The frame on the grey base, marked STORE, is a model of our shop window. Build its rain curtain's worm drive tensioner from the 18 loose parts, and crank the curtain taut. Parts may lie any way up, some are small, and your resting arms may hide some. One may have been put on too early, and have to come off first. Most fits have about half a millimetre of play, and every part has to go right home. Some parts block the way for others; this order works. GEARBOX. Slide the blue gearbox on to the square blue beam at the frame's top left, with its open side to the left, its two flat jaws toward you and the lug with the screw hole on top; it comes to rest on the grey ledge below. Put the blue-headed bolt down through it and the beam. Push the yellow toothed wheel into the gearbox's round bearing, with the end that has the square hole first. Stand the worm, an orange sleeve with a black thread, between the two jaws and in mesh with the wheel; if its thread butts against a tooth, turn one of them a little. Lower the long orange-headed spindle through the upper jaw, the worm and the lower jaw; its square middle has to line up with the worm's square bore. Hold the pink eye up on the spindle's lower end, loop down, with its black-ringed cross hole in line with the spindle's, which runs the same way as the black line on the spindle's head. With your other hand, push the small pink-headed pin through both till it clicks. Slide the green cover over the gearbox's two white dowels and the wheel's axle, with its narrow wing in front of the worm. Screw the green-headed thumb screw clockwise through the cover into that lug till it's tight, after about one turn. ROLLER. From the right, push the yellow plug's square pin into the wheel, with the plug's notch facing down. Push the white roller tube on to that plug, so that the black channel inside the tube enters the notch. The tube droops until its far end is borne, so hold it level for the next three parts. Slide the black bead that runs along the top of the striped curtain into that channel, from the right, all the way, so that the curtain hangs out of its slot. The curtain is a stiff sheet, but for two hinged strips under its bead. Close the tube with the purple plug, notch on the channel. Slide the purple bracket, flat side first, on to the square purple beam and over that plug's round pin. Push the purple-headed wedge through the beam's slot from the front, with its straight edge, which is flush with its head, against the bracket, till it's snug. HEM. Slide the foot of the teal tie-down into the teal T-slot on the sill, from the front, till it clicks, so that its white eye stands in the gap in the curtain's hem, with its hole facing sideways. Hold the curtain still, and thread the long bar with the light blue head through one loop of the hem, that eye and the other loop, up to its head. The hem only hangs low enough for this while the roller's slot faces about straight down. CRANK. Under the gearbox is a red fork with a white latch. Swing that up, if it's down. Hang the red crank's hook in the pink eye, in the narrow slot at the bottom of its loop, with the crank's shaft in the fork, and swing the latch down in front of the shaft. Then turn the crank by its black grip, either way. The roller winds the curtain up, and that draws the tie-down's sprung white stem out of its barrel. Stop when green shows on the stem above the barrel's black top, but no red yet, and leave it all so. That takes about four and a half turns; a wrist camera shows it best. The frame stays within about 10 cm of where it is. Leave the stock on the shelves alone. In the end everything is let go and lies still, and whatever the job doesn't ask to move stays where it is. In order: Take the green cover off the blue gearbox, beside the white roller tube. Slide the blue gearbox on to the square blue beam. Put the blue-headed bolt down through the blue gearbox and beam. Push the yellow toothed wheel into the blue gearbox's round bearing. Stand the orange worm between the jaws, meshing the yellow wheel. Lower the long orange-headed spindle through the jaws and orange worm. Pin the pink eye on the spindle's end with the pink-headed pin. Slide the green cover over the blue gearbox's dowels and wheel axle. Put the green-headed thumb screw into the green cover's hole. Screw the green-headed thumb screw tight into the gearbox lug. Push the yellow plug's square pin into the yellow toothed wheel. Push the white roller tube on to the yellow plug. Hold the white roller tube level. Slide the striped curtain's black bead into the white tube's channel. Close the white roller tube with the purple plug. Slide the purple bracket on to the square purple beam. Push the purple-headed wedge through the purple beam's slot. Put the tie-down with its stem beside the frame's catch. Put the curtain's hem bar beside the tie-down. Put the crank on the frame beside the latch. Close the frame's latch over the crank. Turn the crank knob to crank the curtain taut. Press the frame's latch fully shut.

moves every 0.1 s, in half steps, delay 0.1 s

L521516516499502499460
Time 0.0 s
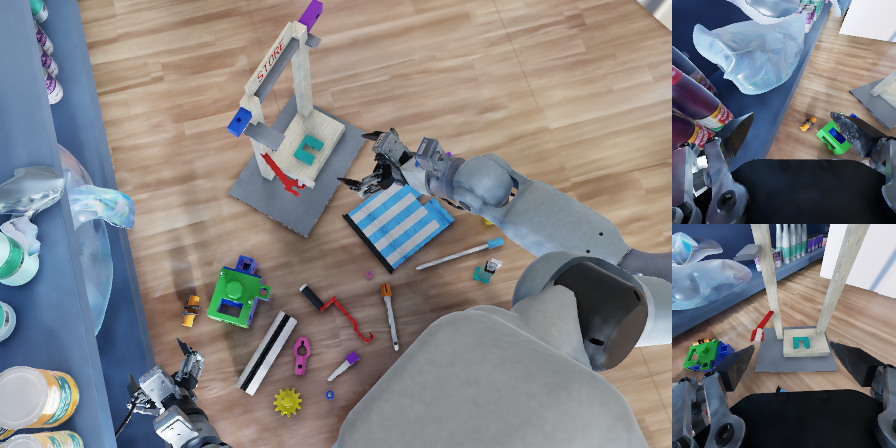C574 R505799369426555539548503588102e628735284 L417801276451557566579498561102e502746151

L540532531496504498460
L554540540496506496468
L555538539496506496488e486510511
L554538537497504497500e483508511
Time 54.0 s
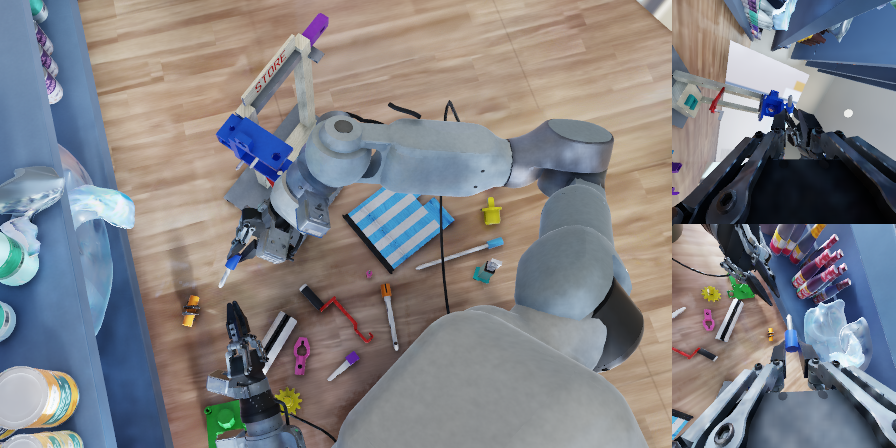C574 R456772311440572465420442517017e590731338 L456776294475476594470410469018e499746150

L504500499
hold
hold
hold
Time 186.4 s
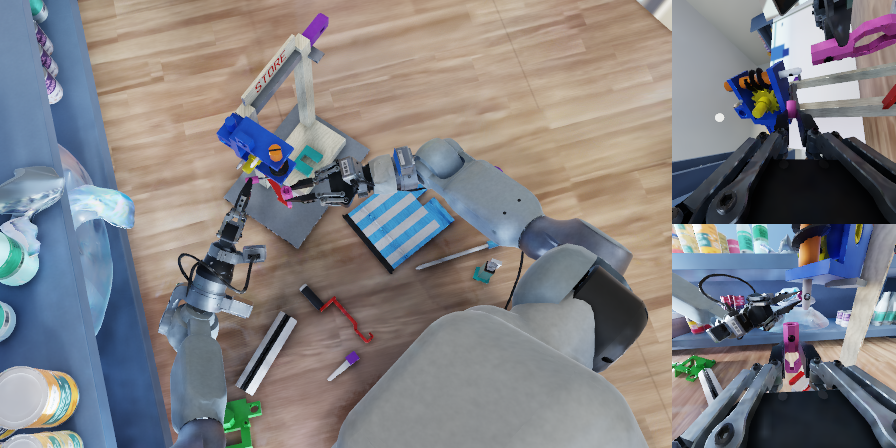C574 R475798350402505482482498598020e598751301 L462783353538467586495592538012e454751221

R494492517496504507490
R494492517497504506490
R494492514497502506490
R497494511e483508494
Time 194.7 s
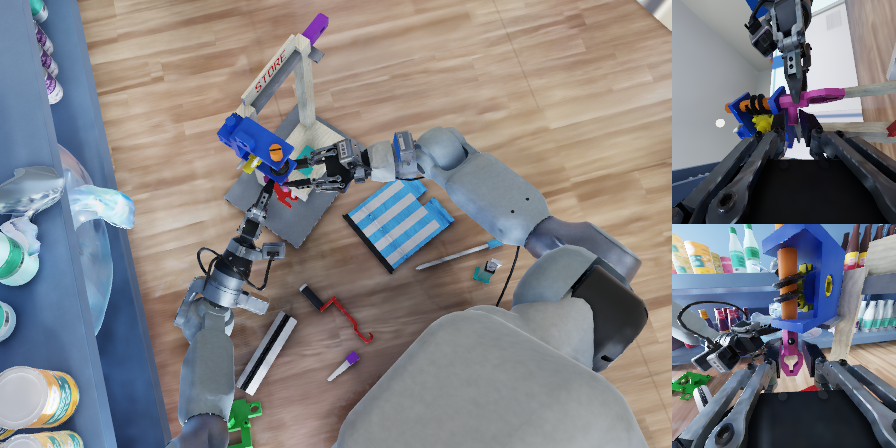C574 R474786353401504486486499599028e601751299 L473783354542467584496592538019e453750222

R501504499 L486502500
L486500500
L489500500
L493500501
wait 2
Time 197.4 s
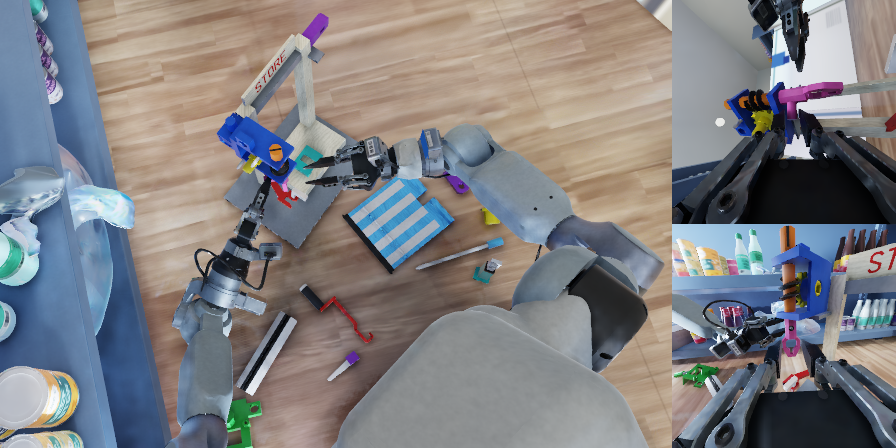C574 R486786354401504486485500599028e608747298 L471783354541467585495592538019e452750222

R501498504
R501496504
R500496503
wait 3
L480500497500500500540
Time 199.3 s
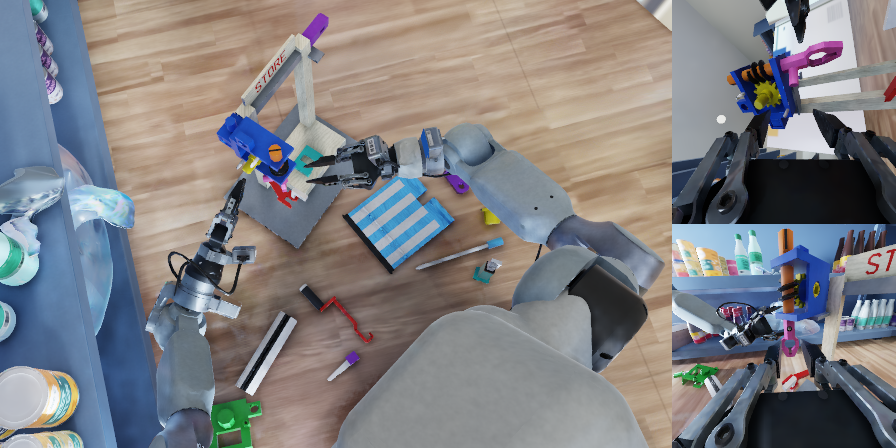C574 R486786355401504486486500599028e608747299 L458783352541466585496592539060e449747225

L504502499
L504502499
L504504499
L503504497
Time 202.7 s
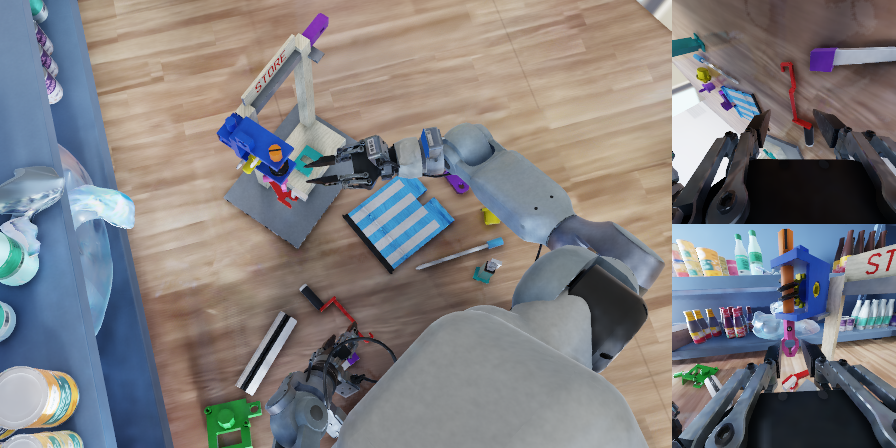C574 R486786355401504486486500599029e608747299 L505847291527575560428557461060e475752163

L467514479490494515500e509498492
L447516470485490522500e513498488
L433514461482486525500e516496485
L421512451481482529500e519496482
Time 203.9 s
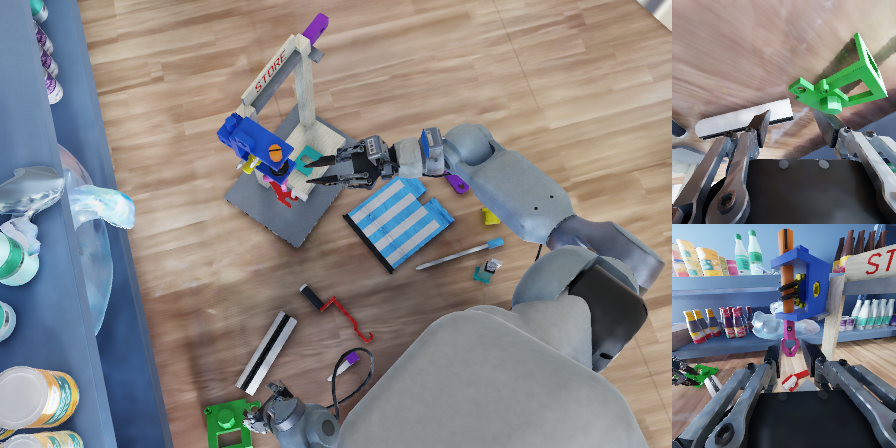C574 R486786355401504486486500599029e608747299 L456843251456588516437482424060e484749155

L460464452488486517500e512496492
L478478471494492511500e507496493
L493492490e504498496
hold
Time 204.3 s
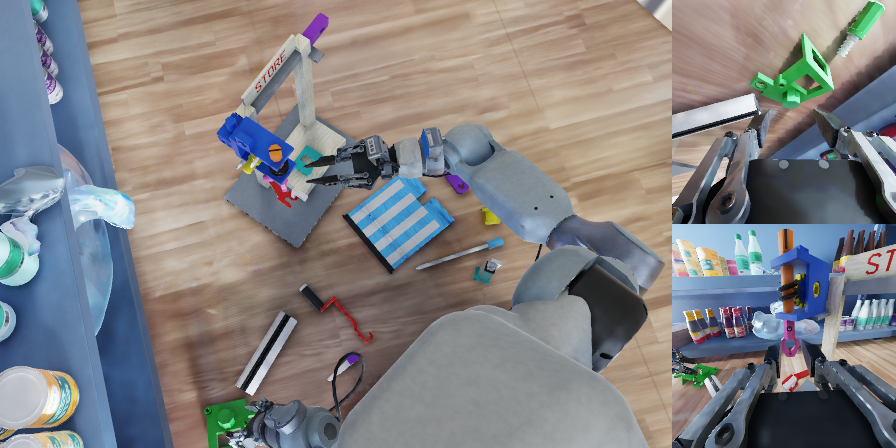C574 R486786355401504486486500599029e608747299 L450839245448585508444473422060e485748153

hold
hold
hold
L489520502500500500488
L479536504500500500488
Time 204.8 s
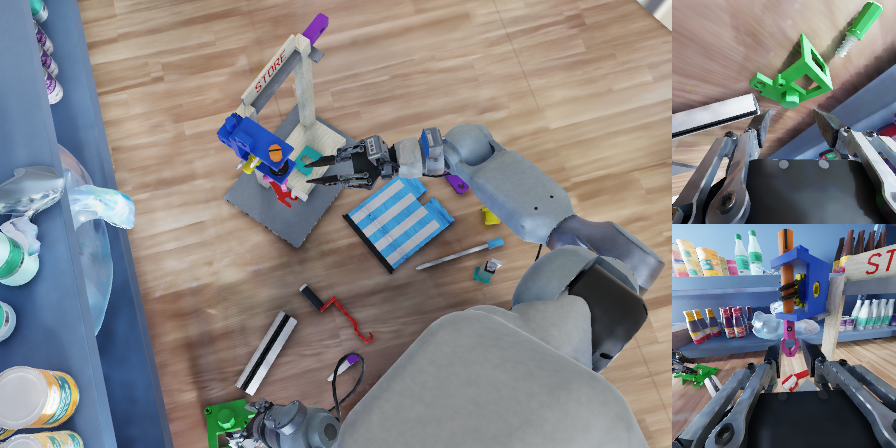C574 R486786355401504486486500599029e608747299 L450840245448585508444473422057e485749154

L474536502499500501492
L477530502
L481526504
L483522502
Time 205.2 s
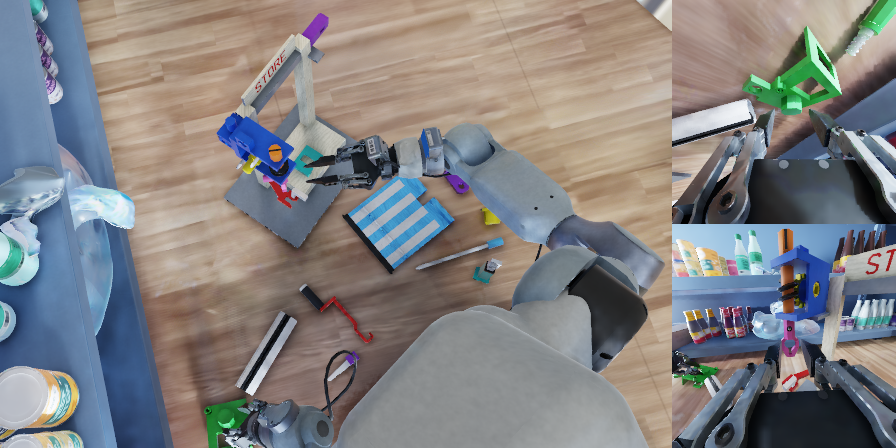C574 R486786355401504486486500599029e608747299 L446846245448585508444473422049e484750155

L489512502
L490510504
L491512505
L490514504
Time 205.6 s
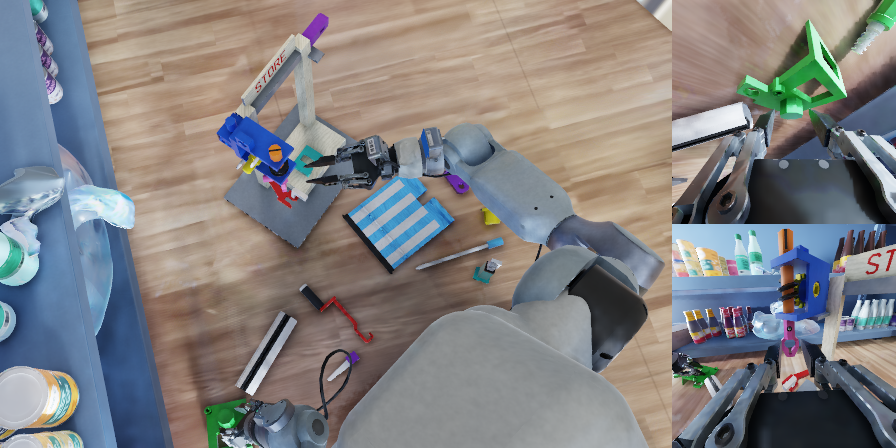C574 R486786355401504486486500599029e608747298 L444849245448585508444472422049e483750157

L490514504
L490512504
L491508503
L494504503
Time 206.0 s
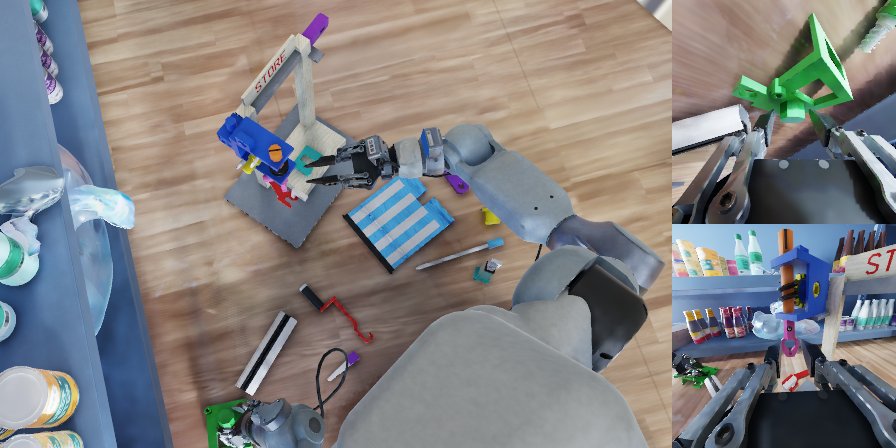C574 R486786355401504486486500599029e608747298 L443851246448585508444472422049e482751158

L497502503
L497500503
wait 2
L499500501500500500460
L500502500500500500460
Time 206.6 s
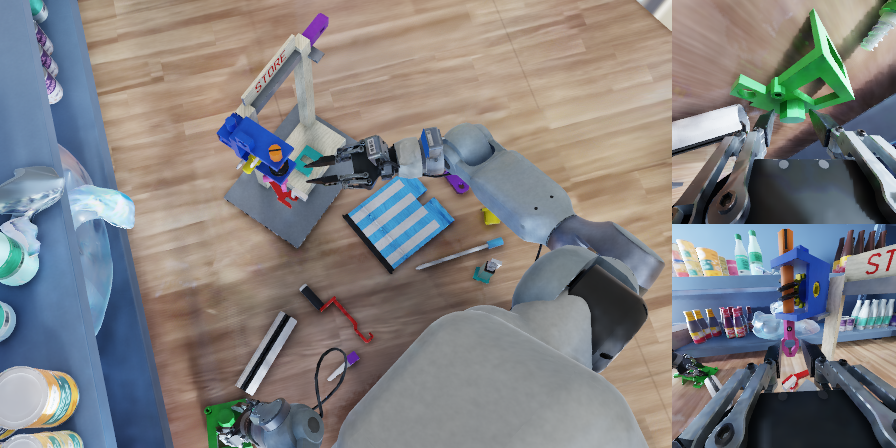C574 R486786355401504486486500599029e608747298 L442851246447585508444472422039e482751158

L500502500500500500462
L500500500500500500470
L500500500500500500469
L500500500500500500469
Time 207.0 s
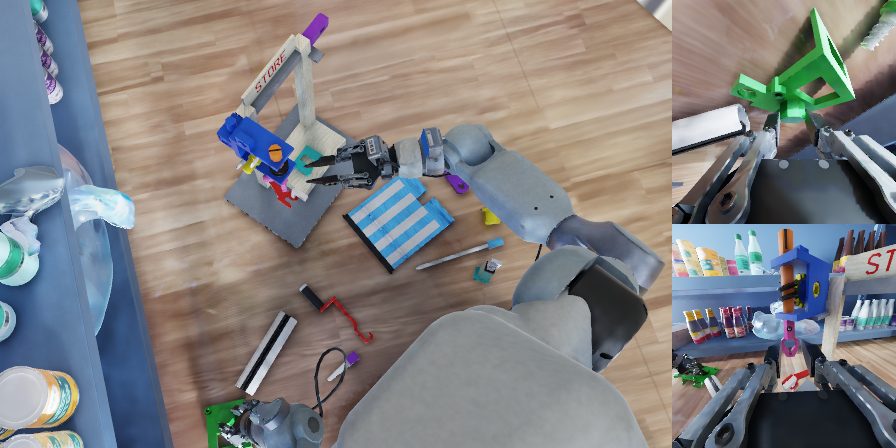C574 R486786355401504486486500599029e610746298 L442851246447585508444472422032e482751158

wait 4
R504482477494500497500 L500490500
R506464453488498493500 L500480500
R505454441486496491500 L500474500
R505452441488496493500 L500472497
R505450438488496493500 L500472497
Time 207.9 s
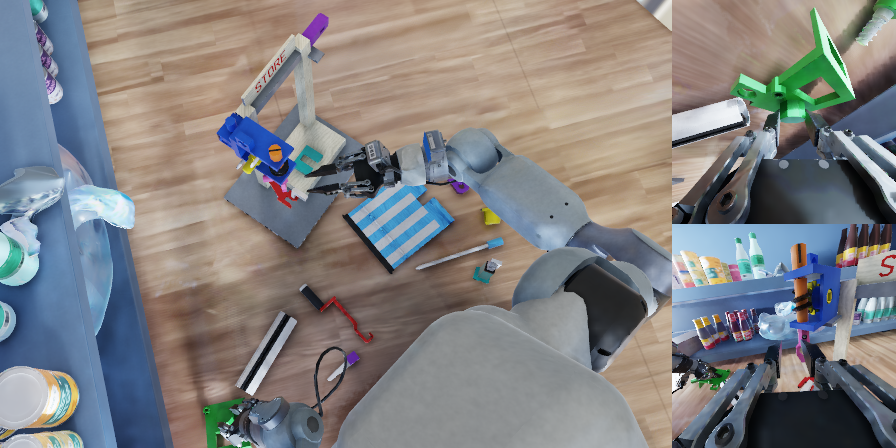C574 R487778345402509484485510598029e617743294 L442847246447585508444472422032e482750157

R505452441486498491500 L500472497
R505450441486498491500 L504468502507494493490
R506450439486496491500 L505464506515488486490
R505452441488496493500 L500462508517488486490
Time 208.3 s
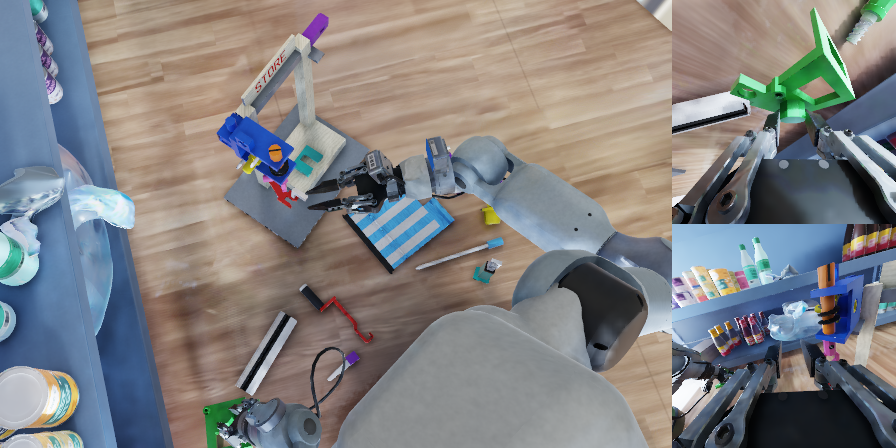C574 R488769334403514482485522596029e625737289 L443842247452587510446479418032e482749154

R505444432483498491500 L502452517520486486490
R507436420481498488500 L506444524523482484490
R506456445489496494500 L506436538527482482490
R502480479 L504436543527482482490
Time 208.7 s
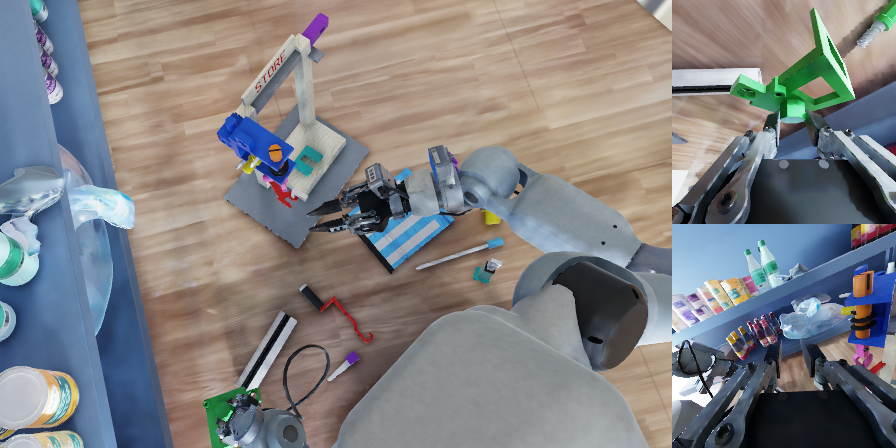C574 R489759322404518478485533593029e631731285 L445832252461590519455499411032e484747151

L502458526517488489490
L503460530514490489490
L509454541519488485490
L502454540517488489490
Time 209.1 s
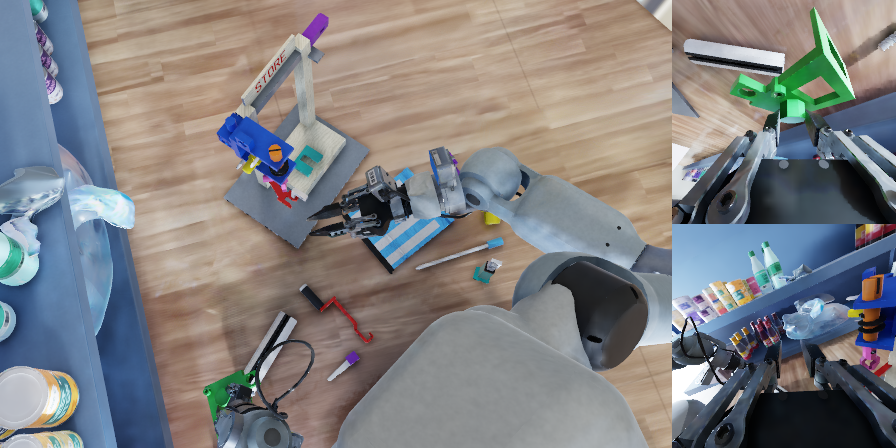C574 R489759322404518478485533593029e632730284 L446824259468591527463515408032e487747151

L502454540516488491490
L506452547519488488490
L503450550519488488490e506512519
L500452550517488489490
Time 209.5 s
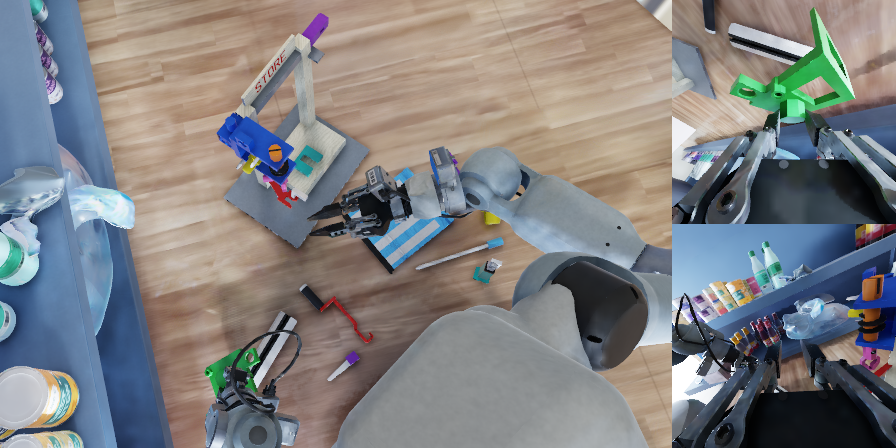C574 R489759322404518478485533593029e632730284 L447816267473590535473528408032e490749154

L503450555519488488490
L503450555519488488490
L501452554517488489490
L504450560519488488490
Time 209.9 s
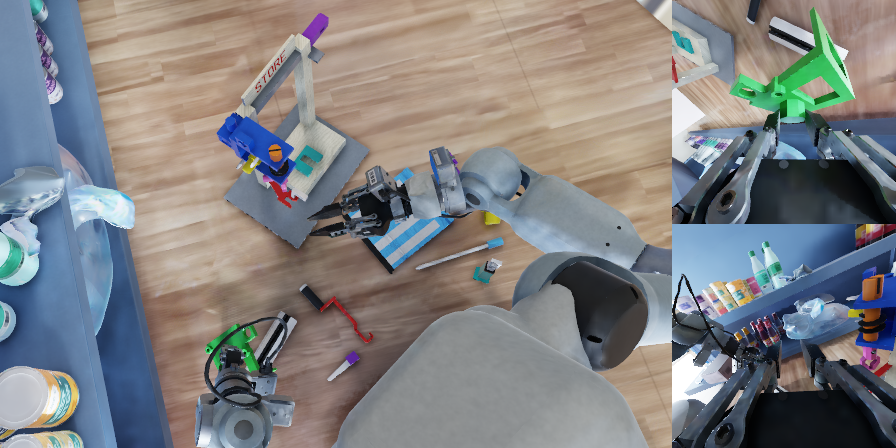C574 R489759322404518478485533593029e632730284 L449807278478587544484541410032e491752160

L505450561519490488490
L502450561517490486490e483516535
L502452561517488486490e473514533
L504452562517490489490
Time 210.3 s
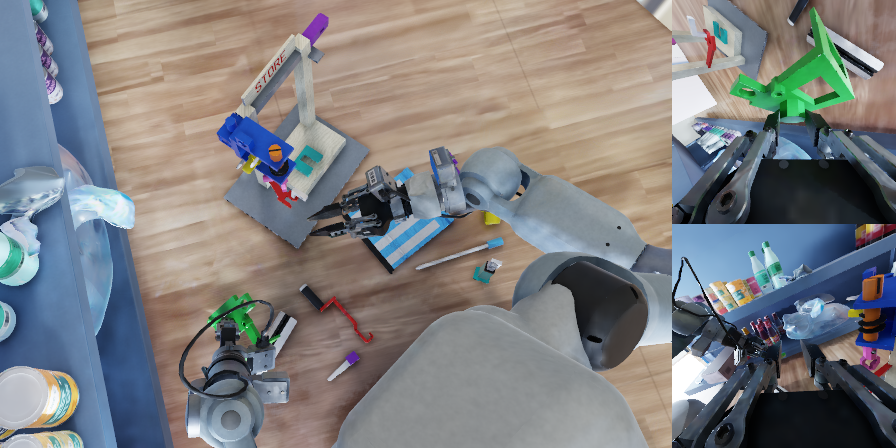C574 R489759322404518478485533593029e632730284 L449798290482583553496554416032e492756168

L509456563517492486490
L509458565517490486490e475512537
L502458561516488488490e461508531
L508460564516492488490
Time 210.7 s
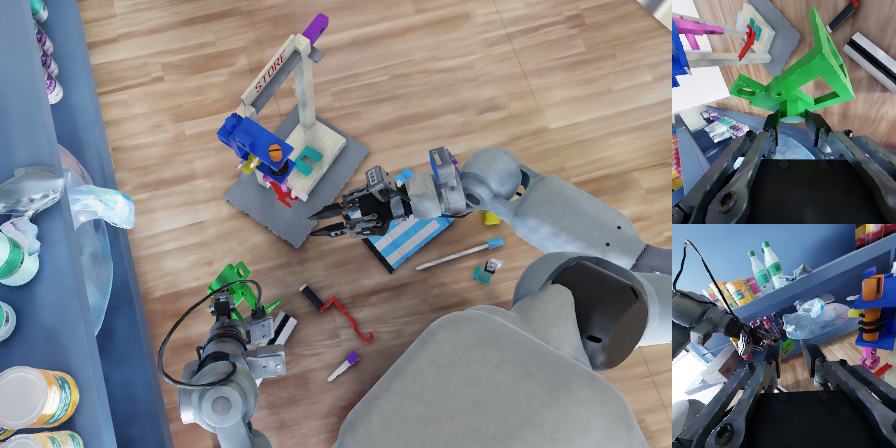C574 R489759322404518478485533593029e632730284 L451790303486577562508563423032e488758175

L509460565516492485490
L509460565517492484490e469506537
L505460564517490484490e455502531
L505464564515492486490
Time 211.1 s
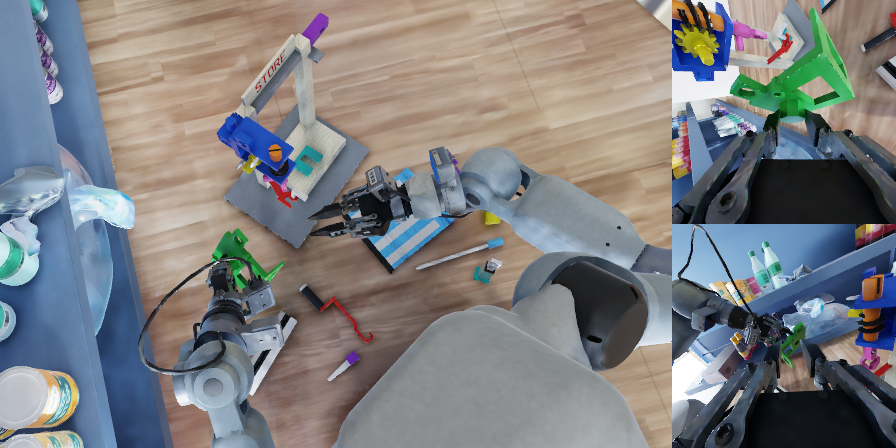C574 R489759322404518478485533593029e632730284 L452782316490571570521570432032e485760183

L509466563515492483490
L509466565516492482490e475502535
L506468565518490481490e464500529
L505476553513492485490
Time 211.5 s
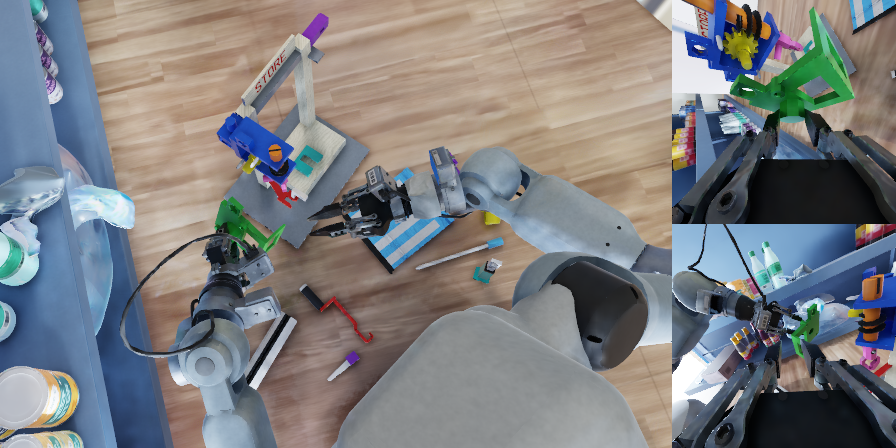C574 R489759322404518478485533593029e632730284 L454775329493563577535574443032e481761190

L509482544512494483490
L507484543512494483490e474498516
L500486538509494486490e459494509
L502492528506496492490
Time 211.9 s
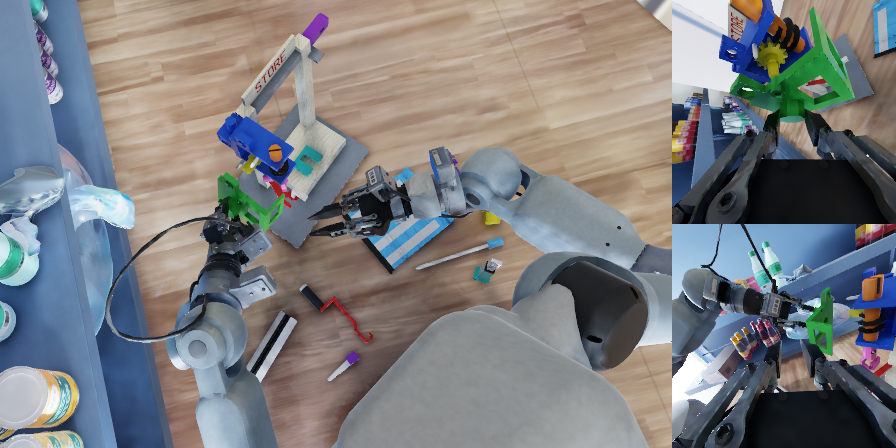C574 R489759322404518478485533593029e632730284 L455771338496557582547573451032e477761194

L505494517504498496490
L507496513504498493490e470494495
L505496514506498489490e461492493
L502498514504498493490
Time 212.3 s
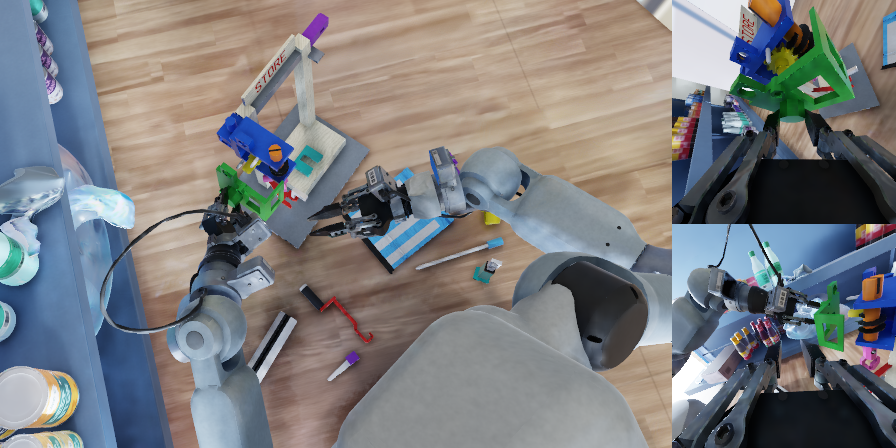C574 R489759322404518478485533593029e632730284 L455770341498554584552572455032e473760195

L505500514504498493490
L507498516505498490490e482496501
L504498513505498490490e473494498
L501498510503500494490
